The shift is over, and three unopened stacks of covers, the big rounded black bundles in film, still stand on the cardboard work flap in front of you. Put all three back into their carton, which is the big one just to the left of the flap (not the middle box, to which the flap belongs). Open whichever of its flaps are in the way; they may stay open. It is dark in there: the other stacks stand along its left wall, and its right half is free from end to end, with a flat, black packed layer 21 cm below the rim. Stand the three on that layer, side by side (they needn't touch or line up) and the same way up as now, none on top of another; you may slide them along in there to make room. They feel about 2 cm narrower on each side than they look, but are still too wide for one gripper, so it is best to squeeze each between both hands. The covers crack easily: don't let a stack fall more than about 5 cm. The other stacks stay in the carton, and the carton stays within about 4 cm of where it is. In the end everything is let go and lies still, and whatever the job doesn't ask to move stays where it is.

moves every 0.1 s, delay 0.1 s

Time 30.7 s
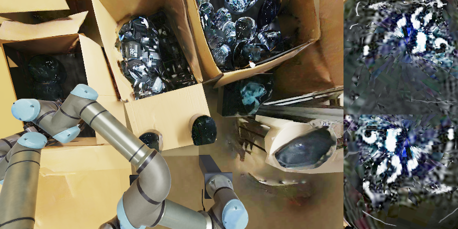C597 R373692230488599489441502581088 L344692210525595519559500419088

R497515497 L502517501
R497514497 L502517501
R497515497 L502518501
R497516497 L502518501
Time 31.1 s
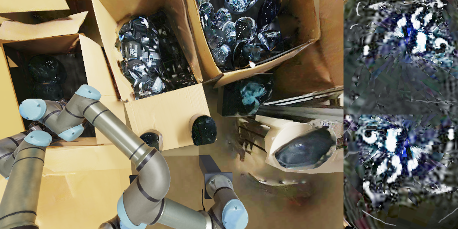C597 R373698230488599489441502581088 L344697210525595519559500419088

R497516497 L502518501
R497516497 L503517501
R497516497 L503517501
R497515497 L503517501
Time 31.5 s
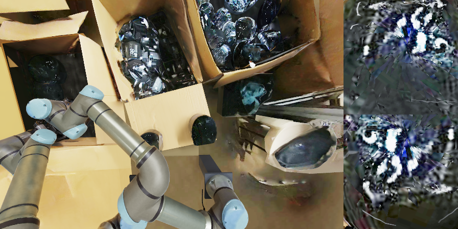C597 R373704230488599489441502581088 L344703210525595519559500419088

R498514497 L503517501
R497515497 L503517501
R497515497 L503517501
R497516497 L502518501
